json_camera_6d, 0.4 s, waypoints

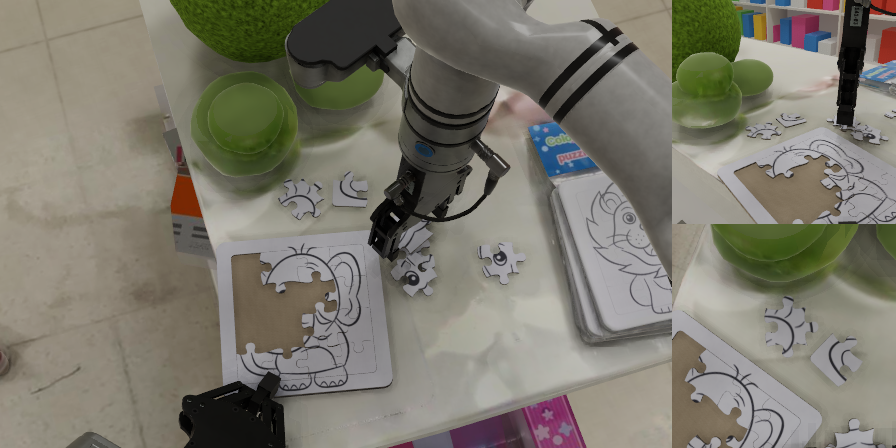R 64 1 882, -5 43 90, 73 -60 33, 52. L -53 128 843, 44 -54 72, 87 45 -19, 0. Camera 839, 0 -39 -92
{"right": {"position": [0.064, 0.001, 0.882], "rotation": [-0.682, -0.673, 0.286, 0.730, -0.599, 0.330], "gripper": 0.052}, "left": {"position": [-0.053, 0.128, 0.843], "rotation": [0.222, -0.707, -0.671, 0.871, 0.453, -0.190], "gripper": 0.000}}

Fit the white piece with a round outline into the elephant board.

{"right": {"position": [0.064, 0.006, 0.895], "rotation": [-0.684, -0.671, 0.286, 0.728, -0.601, 0.330], "gripper": 0.053}, "left": {"position": [-0.053, 0.128, 0.843], "rotation": [0.222, -0.708, -0.670, 0.871, 0.454, -0.190], "gripper": 0.000}}
